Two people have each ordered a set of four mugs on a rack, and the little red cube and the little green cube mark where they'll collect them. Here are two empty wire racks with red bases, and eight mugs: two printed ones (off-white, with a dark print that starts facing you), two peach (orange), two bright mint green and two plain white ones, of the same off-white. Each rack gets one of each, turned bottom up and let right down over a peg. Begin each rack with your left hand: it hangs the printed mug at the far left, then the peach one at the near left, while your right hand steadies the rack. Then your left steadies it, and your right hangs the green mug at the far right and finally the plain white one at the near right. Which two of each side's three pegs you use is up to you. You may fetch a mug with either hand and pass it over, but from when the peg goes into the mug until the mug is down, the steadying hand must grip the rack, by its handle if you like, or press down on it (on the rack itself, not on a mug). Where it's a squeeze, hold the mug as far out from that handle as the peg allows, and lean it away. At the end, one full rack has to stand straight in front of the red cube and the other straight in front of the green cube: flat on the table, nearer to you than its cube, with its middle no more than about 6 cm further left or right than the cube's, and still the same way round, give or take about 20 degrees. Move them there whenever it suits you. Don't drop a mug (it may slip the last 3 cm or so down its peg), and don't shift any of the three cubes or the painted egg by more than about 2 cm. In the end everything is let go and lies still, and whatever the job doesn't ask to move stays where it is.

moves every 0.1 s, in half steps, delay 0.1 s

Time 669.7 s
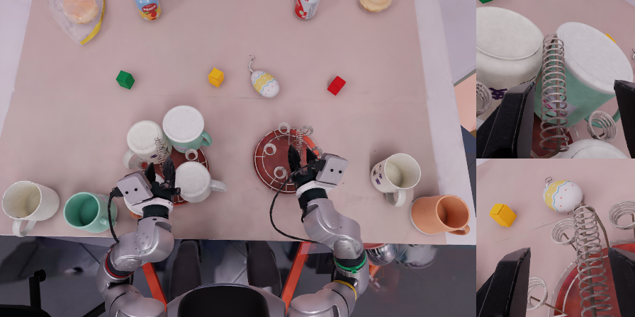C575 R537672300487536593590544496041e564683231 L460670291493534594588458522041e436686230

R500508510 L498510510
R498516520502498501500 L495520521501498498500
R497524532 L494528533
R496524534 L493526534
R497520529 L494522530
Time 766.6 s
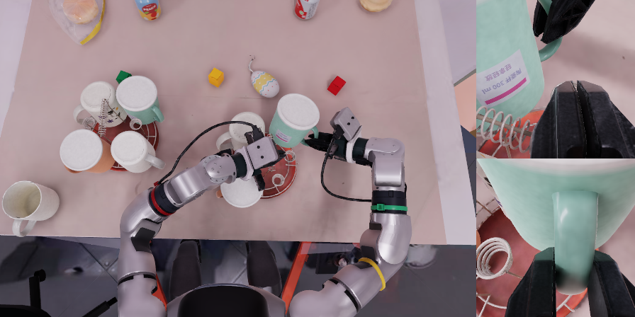C575 R543683309425556536558529576015e569653247 L529674296586540533535502406002e453666259

R491508496503498495490 L487512508495496507500
R494510498 L487514508494494505500
R495514497505500496490 L487514508494494505500
R496512499505500496490 L487514508494494505500
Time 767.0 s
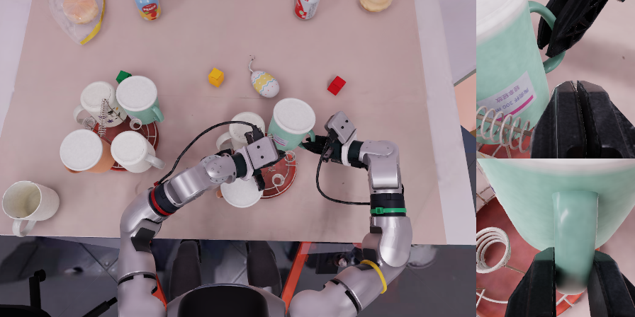C575 R542686308428559536559526576015e570653246 L529674296586540533535502406002e453666259

R493510500505498496490 L487516508493496507500
R493510500505498496490 L487516508493496507500
R494508498 L487516508493496507500
R496508499506498499490 L488514506495496507500
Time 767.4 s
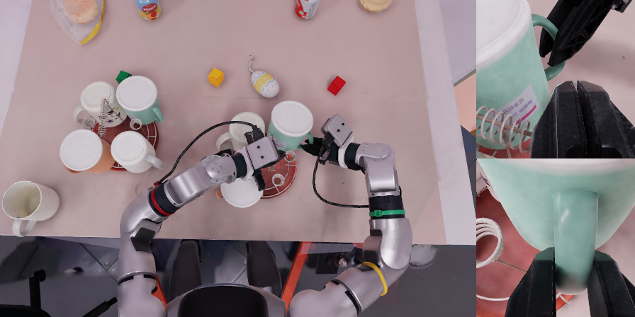C575 R542688307430561536560523577015e571654245 L529674296586540533535502406002e453666259

R499510502507500500490 L488514506495496507500
R499512502507500500490 L487514508494494505500
R498510503508500498490 L487514508494494505500
R495508504510500500490 L487514508494494505500
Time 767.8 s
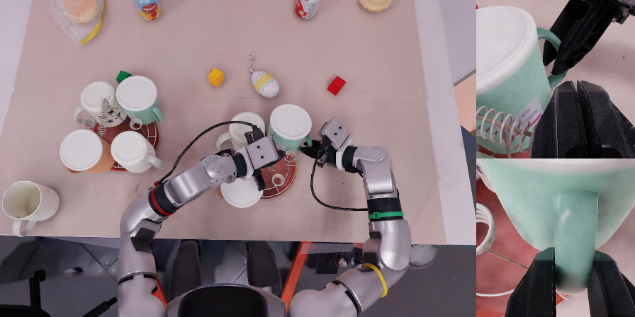C575 R542691307431562537560520577015e571656244 L529674296586540533535502406002e453666259

R496510502510500500490 L487516508493496507500
R496504502509500501490 L487516508493496507500
R497502505509498501490 L487516508493496507500
R497504505510498500490 L488514506494496505500
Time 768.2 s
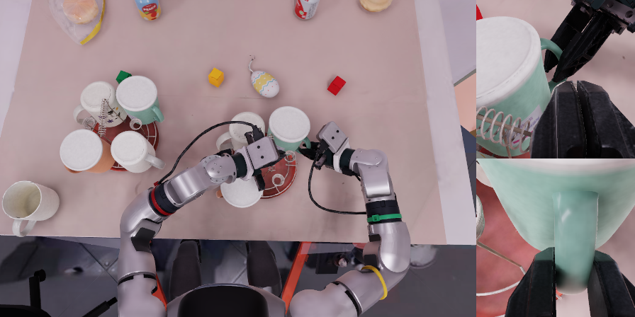C575 R542694307432562540561517578015e572657243 L529674296586540533535502406002e453666259

R497510505511498498490 L488514506494496505500
R498514503511500498490 L488514506494496505500
R497512505511500498490 L487514508494494505500
R495510507513498499490 L487514508494494505500
